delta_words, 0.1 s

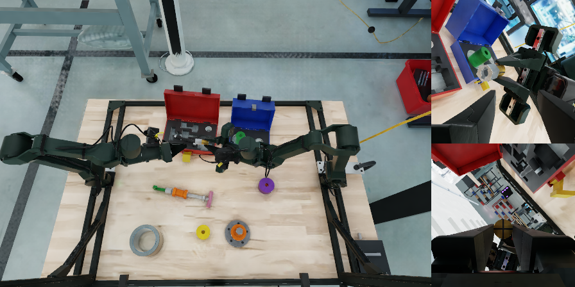R -23 859 414, -88 21 42, -12 76 -64, 22. L -112 814 377, 91 24 33, 38 -79 -48, 35. Camera 1007, 1 90 43, 100 -1 0

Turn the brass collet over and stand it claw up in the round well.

R down 8 away 26 tipaway 14 ccw 2 tipright 20 close 22 L right 0 tipaway 0 open 1
